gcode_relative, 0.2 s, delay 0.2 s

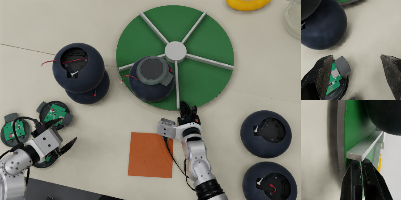R 418 -66 38, 85 30 -43, 41 11 90, 0. L 260 239 89, 75 -39 -54, -61 -72 -33, 59. Camera 140 -23 842, 32 7 -95, 21 -98 0

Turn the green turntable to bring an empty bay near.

T1 G91 G1 X6.5 Y38.8 Z-0.8 A0.2 B0.2 C2.6 S0.0
T2 G91 G1 X-23.4 Y21.5 Z-6.6 A-0.7 B8.4 C9.5 S76.2
